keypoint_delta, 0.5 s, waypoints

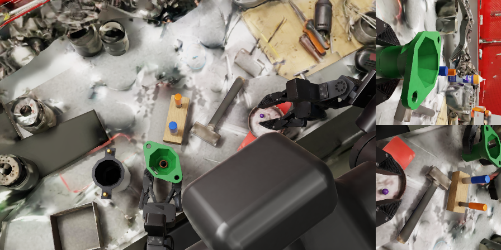R 198 1108 275, -64 77 -3, -4 0 100, 39. L -62 1153 150, 6 26 96, 100 0 -6, 50. Camera 1203, 0 98 22, 100 0 0

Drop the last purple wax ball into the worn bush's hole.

R502512505500500512501500489 L500500500457500503543500497
